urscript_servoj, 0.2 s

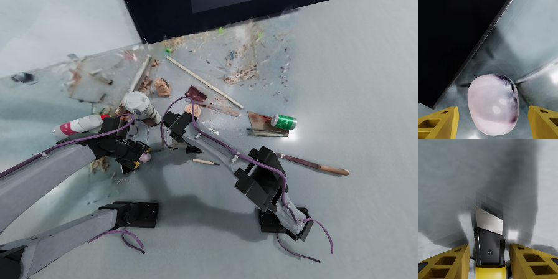R joints 52 143 121 -70 0 -44, 289 66 12, -1 -1 -100, 99 11 -1, 32. L joints 1 88 46 -49 0 -60, 231 313 31, 0 0 -100, 87 -49 0, 59. Camera 160 -15 571, 28 3 -96, 3 -100 -2
servoj([0.9119, 2.4884, 2.1191, -1.2194, -0.0027, -0.7640]) # right
rq_move(168) # right
servoj([0.0162, 1.5282, 0.8054, -0.8524, 0.0050, -1.0424]) # left
rq_move(93) # left

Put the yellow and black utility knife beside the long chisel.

rq_move(185) # right
rq_move(90) # left
